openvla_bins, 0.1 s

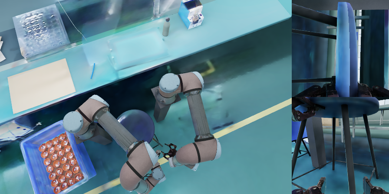R 155 454 1604, -81 -36 47, 53 -78 32, 70. L -22 367 1457, -44 -80 42, -8 -43 -90, 32. Camera 1962, 0 -32 -95

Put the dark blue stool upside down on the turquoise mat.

126 127 129 128 128 128 203 127 126 125 125 130 127 0
